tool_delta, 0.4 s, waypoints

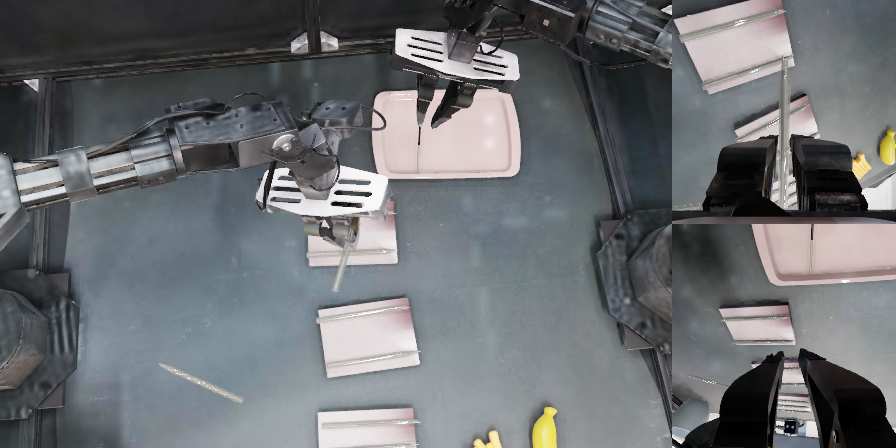R 110 767 403, -22 95 -22, 97 19 -13, 9. L 3 781 245, 30 93 -20, 92 -33 -19, 7. Camera 937, -1 95 32, 100 1 0

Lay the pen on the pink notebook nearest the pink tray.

R575520582478525496499 L525489530527506537493
